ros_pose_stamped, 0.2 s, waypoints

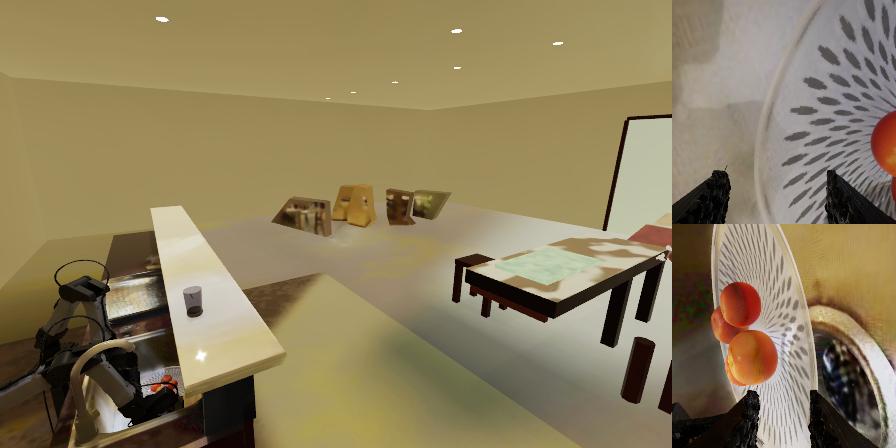R 429 51 -140, -2 88 -47, 3 -47 -88, 27. L 298 151 -147, 30 12 -95, 95 11 31, 49. Camera 849 -1144 848, 23 94 -24, 97 -24 0
right_pose: {position: {x: 0.4288, y: 0.0511, z: -0.1395}, orientation: {x: -0.856, y: -0.019, z: 0.003, w: 0.516}}
right_gripper: {position: 0.0270}
left_pose: {position: {x: 0.2977, y: 0.1510, z: -0.1469}, orientation: {x: 0.652, y: 0.741, z: 0.145, w: 0.072}}
left_gripper: {position: 0.0489}

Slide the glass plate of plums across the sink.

right_pose: {position: {x: 0.4175, y: 0.0628, z: -0.1635}, orientation: {x: -0.857, y: -0.021, z: 0.018, w: 0.515}}
right_gripper: {position: 0.0263}
left_pose: {position: {x: 0.3013, y: 0.1516, z: -0.1451}, orientation: {x: 0.652, y: 0.739, z: 0.151, w: 0.077}}
left_gripper: {position: 0.0492}
